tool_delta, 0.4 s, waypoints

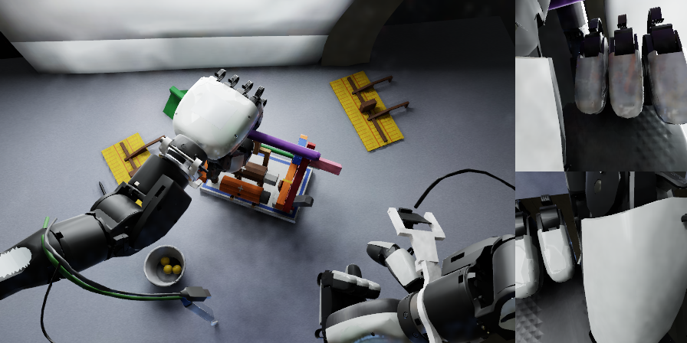R 138 559 114, 13 77 62, 65 -54 54, 20, tips 22 97 80, 27 54 85, 23 74 8, 40 72 -2, 58 70 -13. L -9 573 307, 72 69 13, 32 -49 81, 13, tips 34 -90 68, 36 -56 74, 15 -76 6, 30 -74 -6, 46 -72 -18. Camera 744, 0 92 40, 100 0 0

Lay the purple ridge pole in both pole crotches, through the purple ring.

R500500500500500500506t500500500i500501500 L499500501500499500487t500500500m500500500
